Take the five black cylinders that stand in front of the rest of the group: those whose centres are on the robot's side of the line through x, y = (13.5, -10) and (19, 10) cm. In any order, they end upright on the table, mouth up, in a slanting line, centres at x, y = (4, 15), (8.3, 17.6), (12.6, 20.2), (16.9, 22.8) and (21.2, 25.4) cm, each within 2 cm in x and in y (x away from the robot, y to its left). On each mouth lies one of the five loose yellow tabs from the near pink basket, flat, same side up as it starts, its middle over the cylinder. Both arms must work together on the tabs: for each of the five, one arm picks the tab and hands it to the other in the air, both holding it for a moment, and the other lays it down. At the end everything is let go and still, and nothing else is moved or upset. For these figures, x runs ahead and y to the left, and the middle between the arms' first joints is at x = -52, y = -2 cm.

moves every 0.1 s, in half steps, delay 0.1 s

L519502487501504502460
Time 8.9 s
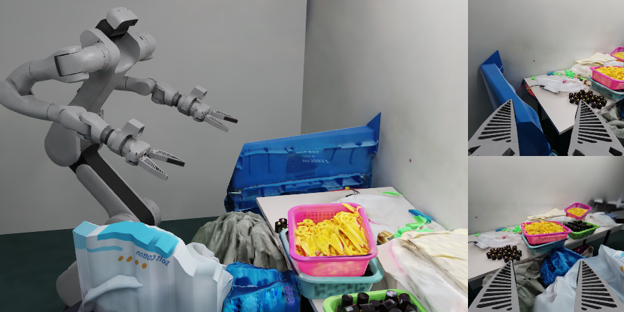C520 R453658642588536469467500406119e306607712 L498657768589535472470500405119e345607822

L537504472503508501460
L551500458503510501460
L560500453501512502463
L560498453500512500474
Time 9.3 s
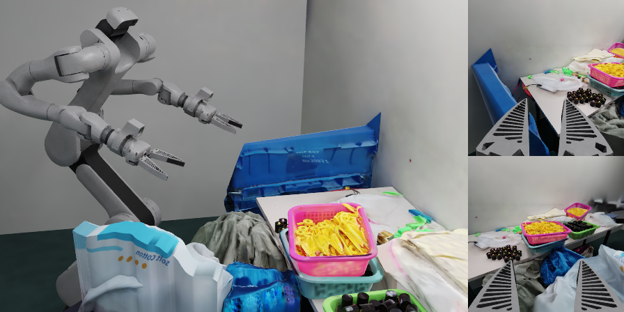C520 R453658642588536469467500406119e306607712 L506659761586538467464501407044e355619823

L560498453502512499495
L560502455503514501500
L562502454503514501500
L542498470502508499500
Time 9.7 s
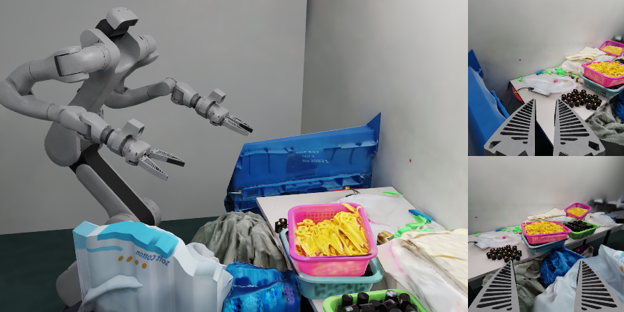C520 R453658642588536469467500406119e306607712 L518660753583540460456502410037e372634824

L542500468503510501500
L548510457501514504500
L560508453503516503500
L540502471503510501500e575518507
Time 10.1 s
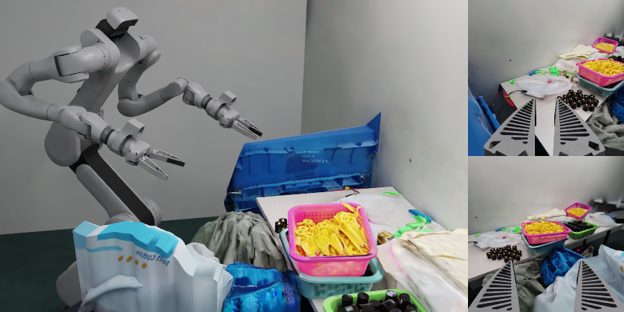C520 R453658642588536469467500406119e306607712 L527662745578543454449502414037e388642824

L538502469503512501500
L546514462506516504500
L556516454506520504500
L538504469503514501500
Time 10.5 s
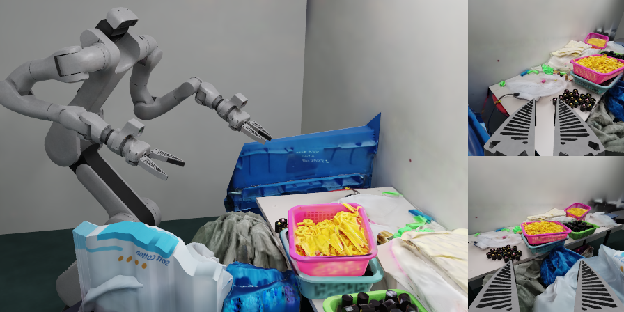C520 R453658642588536469467500406119e306607712 L535665737572546447439503420037e406644826

L537508472503514503500
L541520455504522505500
L548520457506524504500
L550518456508526504500
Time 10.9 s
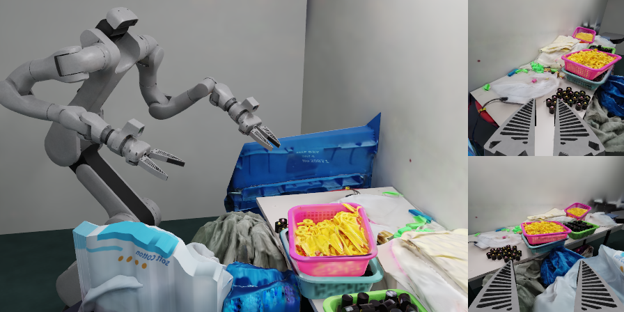C520 R453658642588536469467500406119e306607712 L542669730562550439429503430037e423642827

L550522455508528504500
L542512470505522502500
L539516473505520502500
L538530463505522502500
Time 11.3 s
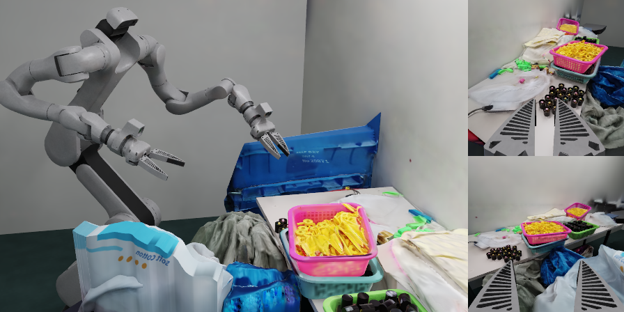C520 R453658642588536469467500406119e306607712 L548676721548555432417502444037e441635828

L544530467505522502500
L546532473503518501500
L544538476502514499500
L539546471503514501500
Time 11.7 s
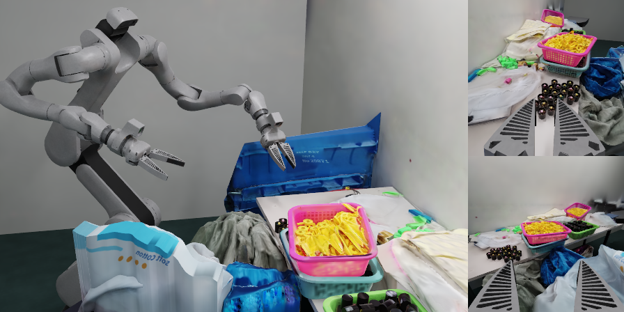C520 R453658642588536469467500406119e306607712 L554686714536559427410501456037e453630824

L527522482502508499500
L528522484501506497500
L522548477500508500500
L524556477501506502500
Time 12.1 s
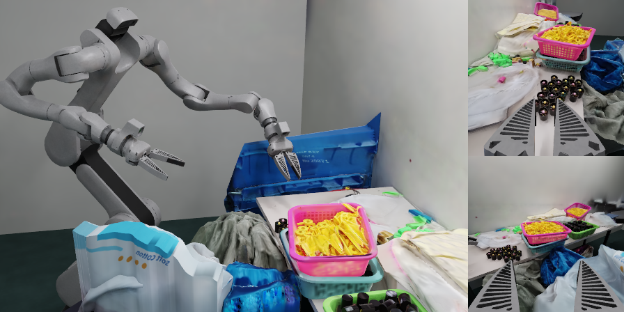C520 R453658642588536469467500406119e306607712 L558696710530560426407500462037e461628818

L520528484
L515522484
L512532485499504498500
L510534486
